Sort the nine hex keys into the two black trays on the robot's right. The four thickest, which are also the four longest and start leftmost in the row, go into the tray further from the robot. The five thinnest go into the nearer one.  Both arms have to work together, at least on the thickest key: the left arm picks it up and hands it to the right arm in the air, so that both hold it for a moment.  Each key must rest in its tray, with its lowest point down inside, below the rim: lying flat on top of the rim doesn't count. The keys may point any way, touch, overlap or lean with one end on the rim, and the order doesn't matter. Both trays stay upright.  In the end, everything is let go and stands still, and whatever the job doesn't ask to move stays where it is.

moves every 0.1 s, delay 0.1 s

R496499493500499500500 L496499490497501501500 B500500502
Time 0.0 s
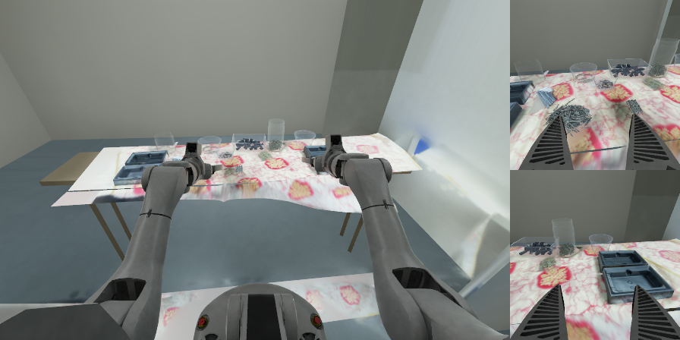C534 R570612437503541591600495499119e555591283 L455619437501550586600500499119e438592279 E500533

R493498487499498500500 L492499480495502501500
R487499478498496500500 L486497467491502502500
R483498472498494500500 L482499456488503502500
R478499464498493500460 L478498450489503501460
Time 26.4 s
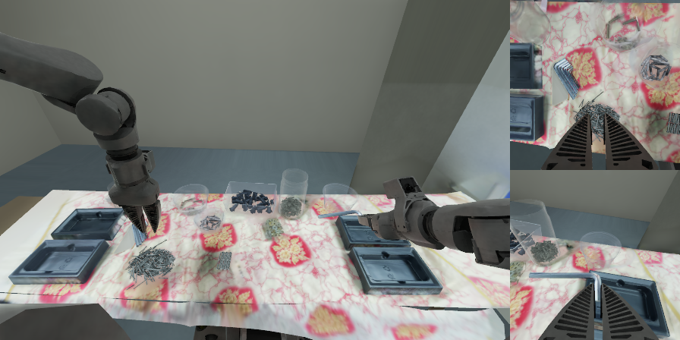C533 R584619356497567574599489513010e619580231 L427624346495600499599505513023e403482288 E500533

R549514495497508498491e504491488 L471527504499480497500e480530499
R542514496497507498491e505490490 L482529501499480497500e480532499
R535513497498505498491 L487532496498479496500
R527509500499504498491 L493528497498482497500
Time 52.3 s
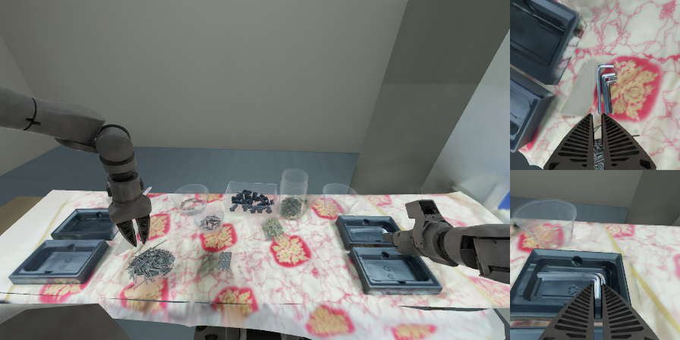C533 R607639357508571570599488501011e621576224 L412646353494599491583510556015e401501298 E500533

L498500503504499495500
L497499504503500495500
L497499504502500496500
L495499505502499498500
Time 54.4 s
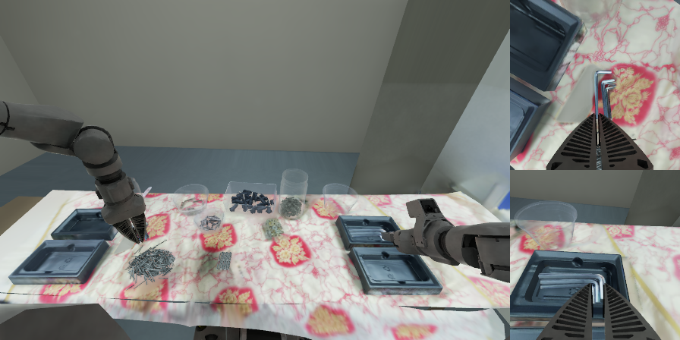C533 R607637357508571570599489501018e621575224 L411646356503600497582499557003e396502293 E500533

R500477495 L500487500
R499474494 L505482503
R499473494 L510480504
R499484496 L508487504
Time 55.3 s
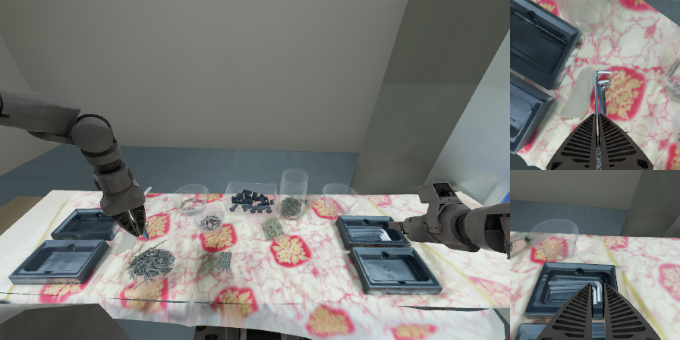C533 R607624355508571570599489501018e623574226 L412639357502600497582500557003e396499292 E500533

L502498500
hold
hold
hold
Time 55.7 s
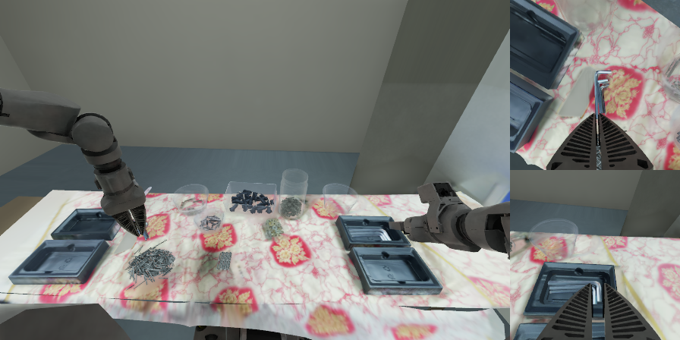C533 R607624355508571570599488501018e623574226 L413638357503600497582499557003e396499292 E500533

hold
R494494500501499500500 L500493500500505500497
R490488499501498501500 L501487500500510501497
R481487498501497501500 L501480502501515503497
R474487497501495501500 L505476502502519503497
R464486497502493501512 L512474502502521503497
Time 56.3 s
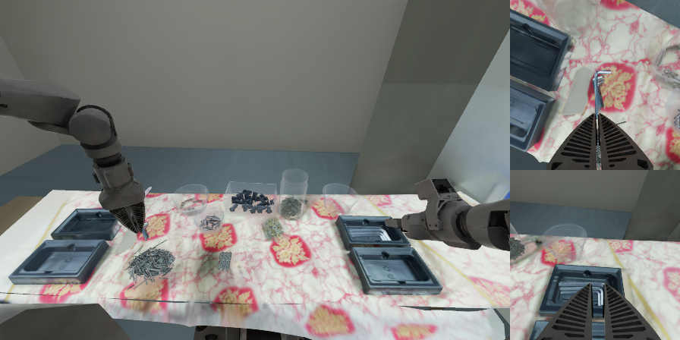C533 R601620354504570571599490504018e623573226 L414633356500600497590501543003e397495291 E500533

R459486497503493501512 L516475501501520503497e512477500
R454487496503492502507 L522477500501520503497e517475503
R452487497504492502500 L527476501502521504497
R451488497504492502500 L537480499502522504497
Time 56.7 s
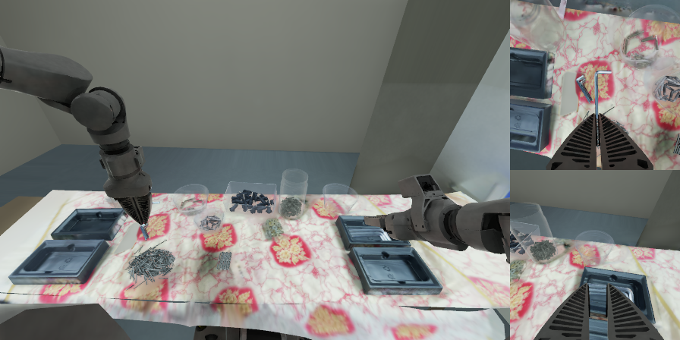C533 R583615351494568573599492515029e623573227 L423623354496600499599504515003e401487291 E500533

R452488497503492502500 L544483498501522503497
R453488498503491502500 L546488496501521503497
R452488498504491502500 L545492496501521504497e530482512
R451489498504492502500 L544496496501521504497e532484513
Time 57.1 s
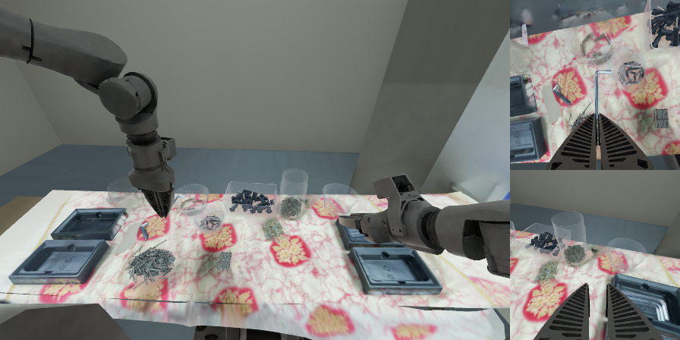C533 R563612349482565574596495528029e624573230 L441617352492600502599508485003e409481294 E500533

R454488500505492501500 L542495499502521504497
R454487502505492501500 L541498498501521504497
R454488503505492501500 L540501495500521504497
R454488506505492501500 L538502494500521504497
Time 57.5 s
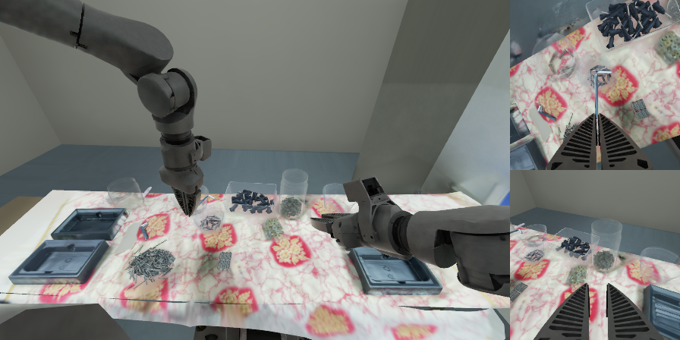C533 R545610346472562573593497538029e625572236 L457615351489599507591513460003e420476298 E500533

R455487508505493501500 L537503495500521504497
R458486513506493501500 L537503495500521503497
R459485518507493501500 L537504495500521503497
R465488523507496501500e473533530 L533504496500519503497
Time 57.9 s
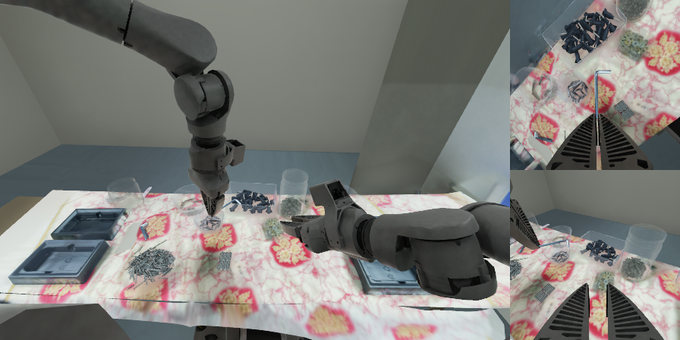C533 R523610344460560570586499550029e625573252 L474614349487599512572517432003e431475303 E500533

R470491524506497502500e471532523 L530504496500517503497
R480496520504498501500 L523504497500513503497
R487502515 L517504498500510502497
R494500511 L508503500500505501497
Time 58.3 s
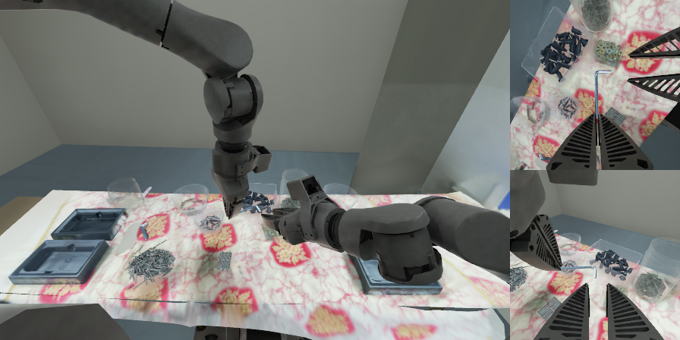C533 R511610350456556570584498554029e616583260 L485615347487598515555520419003e440476306 E500533

R499498507 L501503501
R502499504 L500502502
R502500503 L500501501
R502499503
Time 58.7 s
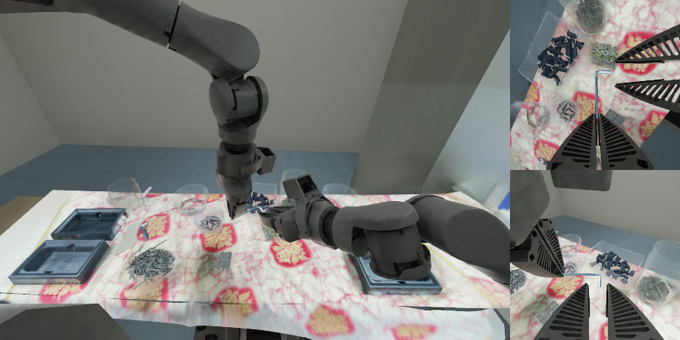C533 R510610352456555571584498554029e614585261 L486615347486598515552520417003e441477307 E500533

R502500502
R502500502
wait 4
R496505507
R492511514
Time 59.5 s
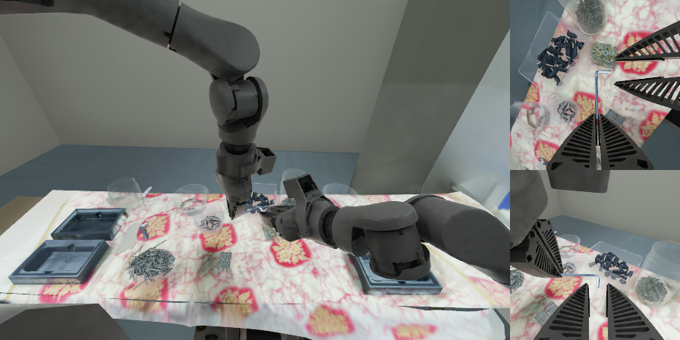C533 R511611353457555571584497554029e613585262 L486615347486598515552520417003e441477307 E500533

R490509515
R490507514
R494503508499500501470
R497499503499500501470
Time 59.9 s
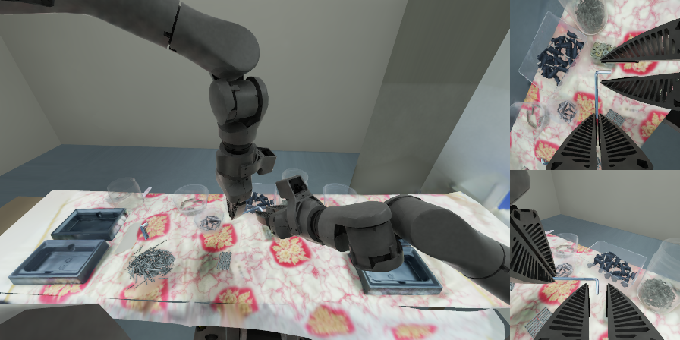C533 R508615358457555571584497553019e609588264 L486615347486598515552520417003e441477307 E500533

R498499499500500500491e496503499
hold
hold
hold
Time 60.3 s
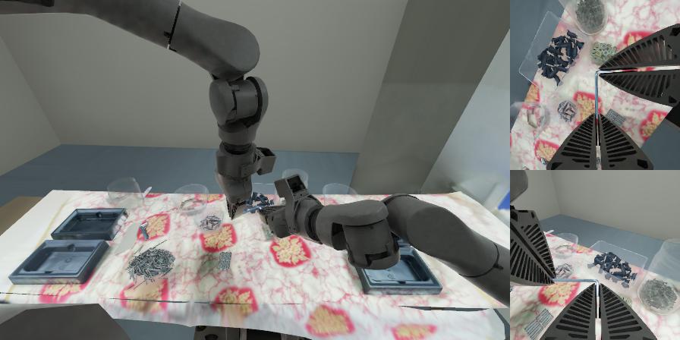C533 R507615358457555571585497553004e608589264 L486615347486598515552520417003e441477307 E500533

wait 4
L500500500500500500522
L500500500500500500522
L500500500500500500516
hold
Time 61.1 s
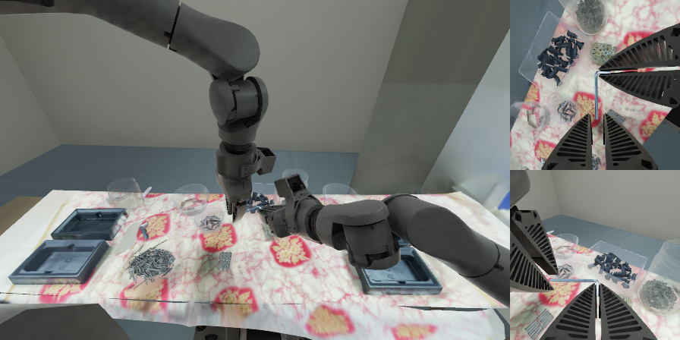C533 R507614358457555571585497553004e608589264 L486615347486598515552520417022e441477307 E500533

hold
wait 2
L490501497500497500500
L480501494500495499500
R506501499 L473499495500490498500
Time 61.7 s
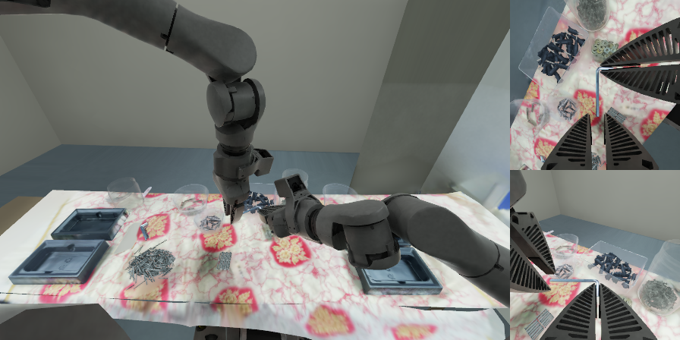C533 R507614358457555571585497553004e608589264 L484616347486598515553520418024e440477307 E500533

R511501499499502500496 L470498498500485497500
R520501497498504499496e507497490 L469498502500482497500
R527500496498505499496 L469498503500481497500
R535504492497506498496 L471498505501480497500
